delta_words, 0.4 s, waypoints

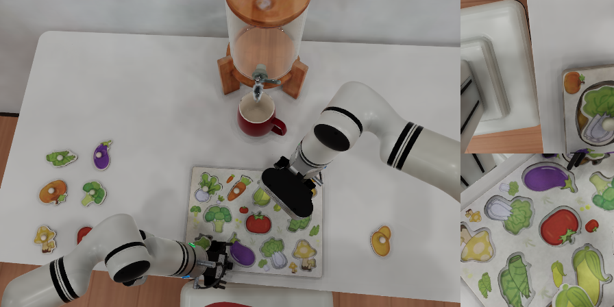R 84 779 163, -12 99 -5, -72 -6 70, 13. L -50 820 -7, 39 92 -7, 18 -1 98, 0. Camera 836, -5 96 28, 100 5 0

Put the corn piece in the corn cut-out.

R left 48 down 20 near 11 tipnear 5 cw 27 tipleft 2 close 13 L left 1 down 2 near 1 tipleft 1
